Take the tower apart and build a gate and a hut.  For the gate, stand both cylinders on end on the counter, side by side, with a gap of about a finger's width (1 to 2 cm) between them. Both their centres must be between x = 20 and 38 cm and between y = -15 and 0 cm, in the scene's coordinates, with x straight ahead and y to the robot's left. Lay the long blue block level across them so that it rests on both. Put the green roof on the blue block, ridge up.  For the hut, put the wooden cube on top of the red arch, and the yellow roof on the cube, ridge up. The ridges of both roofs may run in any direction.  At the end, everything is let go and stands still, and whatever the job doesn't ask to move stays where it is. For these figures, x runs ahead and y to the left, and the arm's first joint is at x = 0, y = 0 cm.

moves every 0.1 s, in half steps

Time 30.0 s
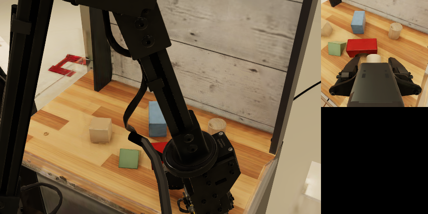C538 R511609352497558581400499497050

R504518500496498498500
R504516500
R502512502498500500460
R502508502498500500460
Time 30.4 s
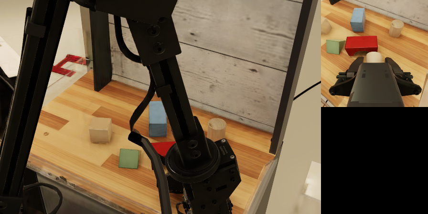C538 R511611352497558581400499497032

R500506500496498500463
R500506500496498500472
R500508500496498500472
R500508500496500500472
R500506500
R498506500
R500506500
R500504500
R500504498
R498504498
hold
R500504500
R500504500
R498504498
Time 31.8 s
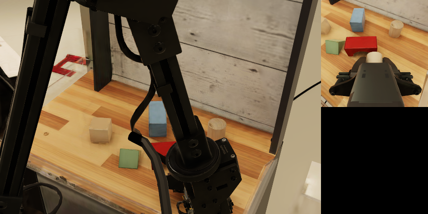C538 R512611352497558581400500497028

R498504498
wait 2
R498482500496496500490
R498462500492494499490
R504456502482488496490
R507452507475484493490
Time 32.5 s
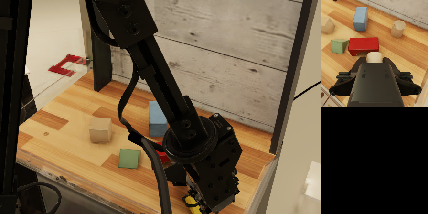C538 R511607352492568573400497492028

R511458511473480489490
R513460512473480487490
R510466513473480491490
R510470517473478491490
